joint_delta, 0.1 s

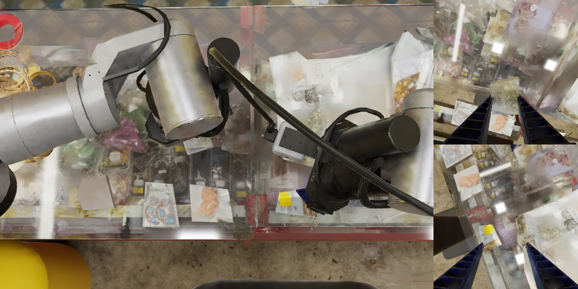R joints -99 -74 96 -130 -86 46 -81, 307 -102 93, 12 37 -92, 94 -34 -1, 67. L joints -77 42 -63 -97 75 92 -3, 375 74 63, 8 3 -100, 35 -94 0, 39. Camera 154 4 893, 24 4 -97, 0 -100 -4

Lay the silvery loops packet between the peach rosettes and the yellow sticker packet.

R507442506510462503447501 L476481465454508488481485
